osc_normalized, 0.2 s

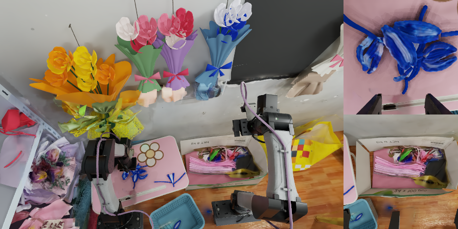R 272 -324 771, 44 -1 -90, -2 -100 0, 90. L 278 257 394, -4 1 -100, -3 -100 0, 37. Camera -93 12 1455, 57 -3 -82, -10 -99 -3

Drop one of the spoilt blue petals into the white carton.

[0.000, 0.000, 0.000, 0.000, 0.000, 0.000, -1.00, -0.030, 0.002, -0.017, -0.002, 0.005, -0.238, 0.29]
